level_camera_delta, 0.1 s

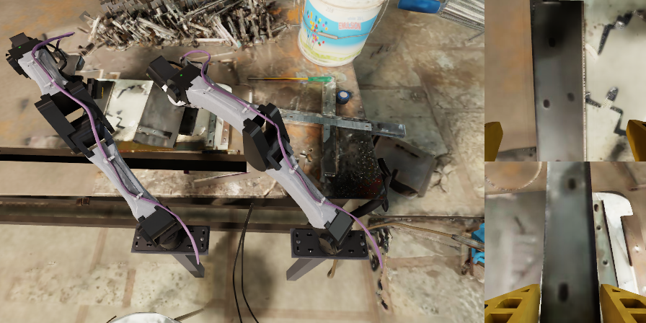R -144 717 629, 6 76 65, 99 3 -13, 41. L -494 709 625, 3 92 40, 100 -3 -3, 92. Camera 803, 1 88 48, 100 -1 0

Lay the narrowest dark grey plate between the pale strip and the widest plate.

R505496501501501497459 L500500500500500500501
